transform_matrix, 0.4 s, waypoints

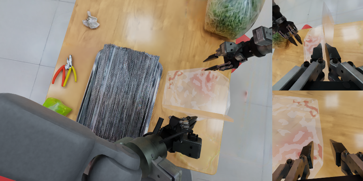R 552 -139 53, -16 51 -85, 95 30 0, 35. L 322 -88 192, 49 -62 -62, -85 -17 -50, 9. Camera 293 64 690, 15 8 -99, 23 -97 -5
right matrix: -0.254 0.954 -0.162 0.552 0.809 0.301 0.505 -0.139 0.530 -0.003 -0.848 0.053; gripper: 0.035
left matrix: -0.208 -0.849 0.485 0.322 -0.766 -0.167 -0.621 -0.088 0.609 -0.501 -0.616 0.192; gripper: 0.009

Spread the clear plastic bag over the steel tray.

right matrix: -0.253 0.954 -0.161 0.551 0.809 0.300 0.506 -0.140 0.531 -0.002 -0.847 0.045; gripper: 0.036
left matrix: -0.206 -0.850 0.484 0.322 -0.777 -0.159 -0.610 -0.090 0.595 -0.502 -0.627 0.190; gripper: 0.000
